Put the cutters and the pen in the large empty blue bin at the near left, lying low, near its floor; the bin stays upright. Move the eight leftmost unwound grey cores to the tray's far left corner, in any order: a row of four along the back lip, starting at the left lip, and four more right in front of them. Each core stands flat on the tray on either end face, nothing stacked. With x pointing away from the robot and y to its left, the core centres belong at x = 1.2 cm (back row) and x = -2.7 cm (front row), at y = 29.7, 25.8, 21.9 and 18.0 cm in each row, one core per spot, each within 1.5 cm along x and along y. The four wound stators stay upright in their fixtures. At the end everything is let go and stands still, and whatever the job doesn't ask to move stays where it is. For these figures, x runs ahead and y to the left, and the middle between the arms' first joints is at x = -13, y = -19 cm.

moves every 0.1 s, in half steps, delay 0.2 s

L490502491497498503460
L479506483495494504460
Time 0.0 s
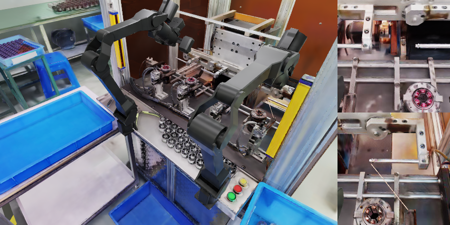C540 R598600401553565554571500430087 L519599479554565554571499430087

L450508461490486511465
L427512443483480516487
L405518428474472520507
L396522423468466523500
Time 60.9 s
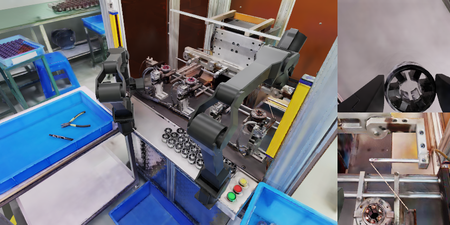C540 R598600401553565554571500430087 L447651457492597522595500532031

L501504572500440500490
L535508565500460500490
L541522543500484500490
L528534525501494502490
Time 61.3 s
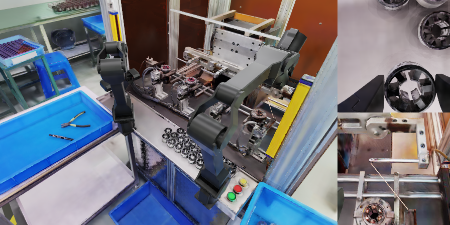C540 R598600401553565554571500430087 L445652469484597517574501567031

L512542508
L505540502
L499528498
L500514500
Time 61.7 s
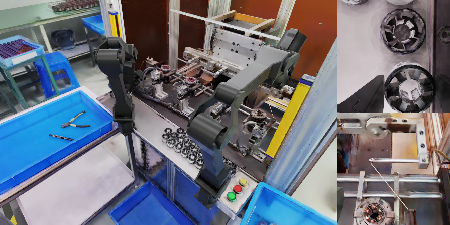C540 R598600401553565554571500430087 L450660474482597516571501571031

L500506500500500500514
L500504500500500500513
L499502498500500500513
hold
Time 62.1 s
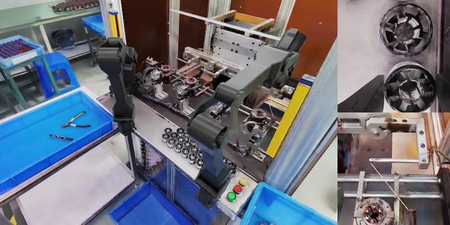C540 R598600401553565554571500430087 L450662474482597516571501571045

hold
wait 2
L500488500
L500478500
L501468502
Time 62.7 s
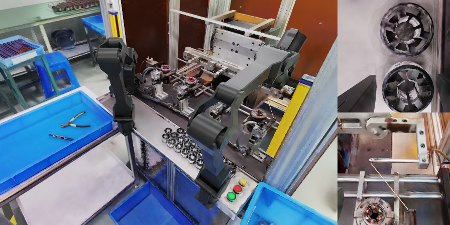C540 R598600401553565554571500430087 L450661474482597516571501571042

L501464502
L481472491500504500500
L459486476500506500500
L456496458500524500500
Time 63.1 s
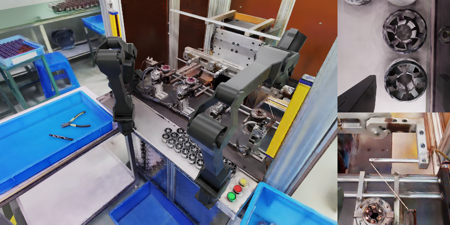C540 R598600401553565554571500430087 L448655473482597516571501571042

L461500447501542502500
L501502436503564501500
L535502435504580500500
L565502439504582500500
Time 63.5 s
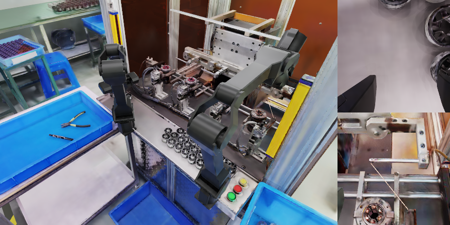C540 R598600401553565554571500430087 L442654463486597521587502549042

L578502444504576500500
L598502444504574500500
L614502441504578500500
L616502441506566499500
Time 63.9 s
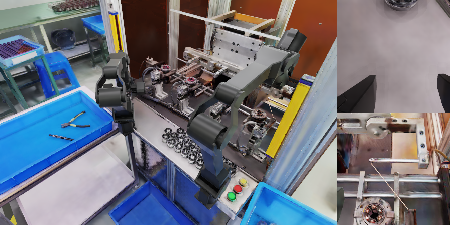C540 R598600401553565554571500430087 L458655452501596528600500495042

L610502443505554498500
L613500439505542498500
L619500433505538498500
L615500428505520498500
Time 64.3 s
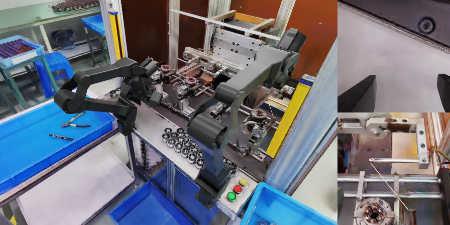C540 R598600401553565554571500430087 L481655440515595529589500455042

L608500427504506498500
L597500418504482498500
L592500412503462497500
L572500416503444497500
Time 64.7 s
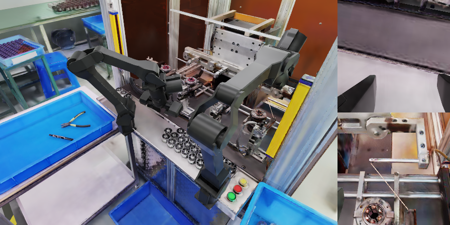C540 R598600401553565554571500430087 L503655426516594531587502450042

L555500426502436499500
L533500446500448500500
L520500465500460500500
L508500483500480500500
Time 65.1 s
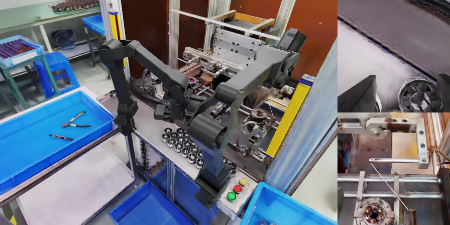C540 R598600401553565554571500430087 L514655411504593536599500488042

L504500494500492500500
hold
hold
hold
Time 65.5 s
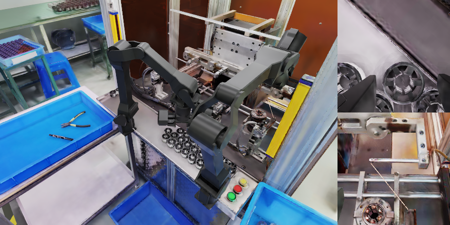C540 R598600401553565554571500430087 L515656409500593536600501497042

hold
L499508503
L498516505
L498522505
L498524501
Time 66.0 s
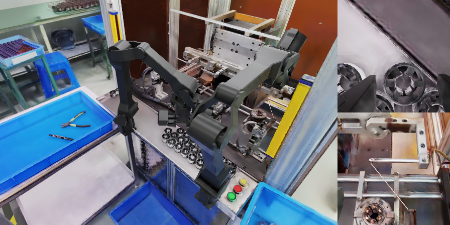C540 R598600401553565554571500430087 L515657409500593536600501497042

L500520500
L498516501
L499510498
L499508494
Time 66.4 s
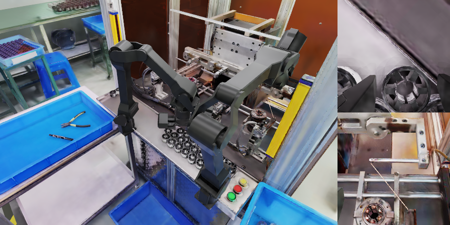C540 R598600401553565554571500430087 L515661410500593536600501497042

L498502496500498500460
L497500499500498500460
L497500499500498500469
L500500500500500500470
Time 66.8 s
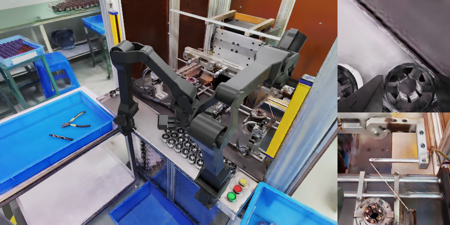C540 R598600401553565554571500430087 L515662409500593537600502497031

L500500500500500500470
L500500500499500498470
L500484500
L497470503
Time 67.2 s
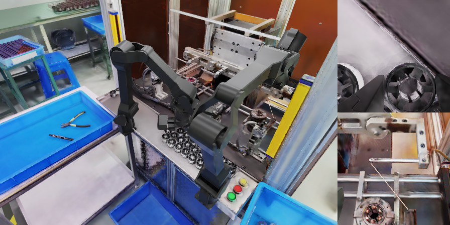C540 R598600401553565554571500430087 L515662409500593536600501497031

L501456502
L500452500
L488464518500522500490
L477478538500544500490
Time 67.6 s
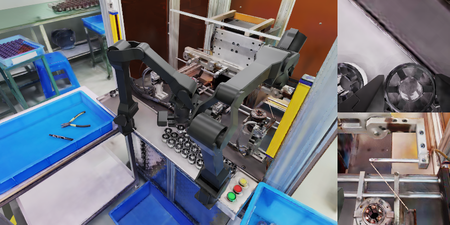C540 R598600401553565554571500430087 L515654409501593536600500498031

L460492563503560501490
L450496574502564499490
L429500588500554500490
L416500598500544500490
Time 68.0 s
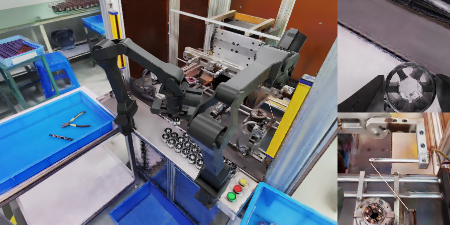C540 R598600401553565554571500430087 L507651420513593534593501462031

L402500600500522500490
L393500599502508499490
L391500589500492500490
L429500553500490500490
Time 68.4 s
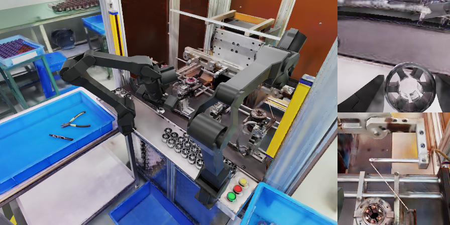C540 R598600401553565554571500430087 L488651440518593531585501447031

L431498548500486500490
L448500536500488500490
L424500551502480499490
L448498536502484499490
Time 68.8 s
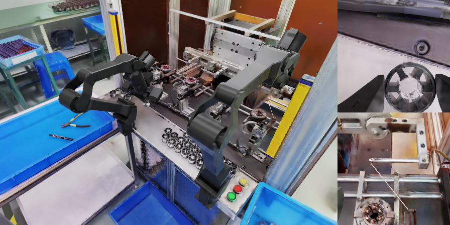C540 R598600401553565554571500430087 L473651450516594531588501452031

L422498552502476499490
L397500565500466500490
L370496581502454499490
L384504570500458500490
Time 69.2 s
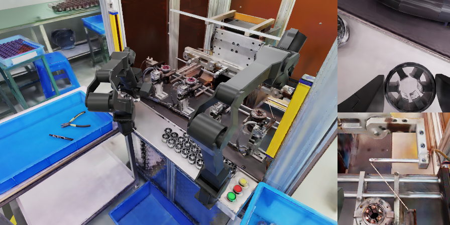C540 R598600401553565554571500430087 L457651460510593534595501470031

L394508562500458500490
L433524540500472500490
L458534525500484500490
L484544509500494500490
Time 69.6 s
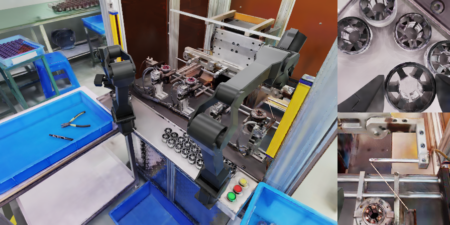C540 R598600401553565554571500430087 L437653472501594535600500497031

L495542502
L501530497
L500516500
L498506501500500500514
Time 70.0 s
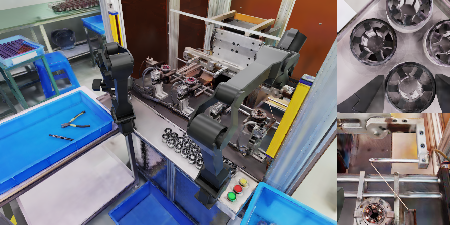C540 R598600401553565554571500430087 L435661473500594535600500500031

L500504500500500500514
L500502500500500500513
hold
hold
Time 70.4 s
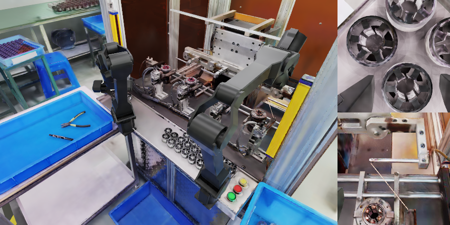C540 R598600401553565554571500430087 L435661473500594535600500500044

hold
hold
L500488500
L500478500
L500468500
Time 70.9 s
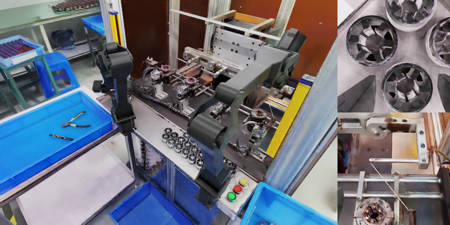C540 R598600401553565554571500430087 L435661473500594535600500500043

L500466500
L519474488500508500500
L539486474500516500500
L572496451498532501500
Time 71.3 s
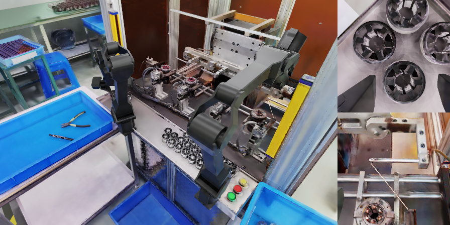C540 R598600401553565554571500430087 L435656473500594535600500500043

L596500434495544502500
L609502420491558504500
L610502412489566505500
L605504406487576506500
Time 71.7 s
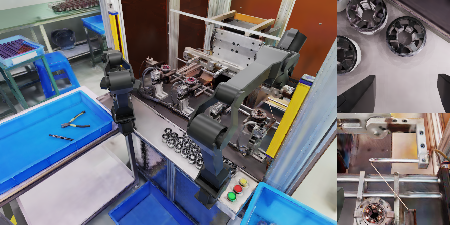C540 R598600401553565554571500430087 L454654461509595530595500470043

L600504404488584507500
L585504406490590511500
L577504407492594512500
L565504415497596512500
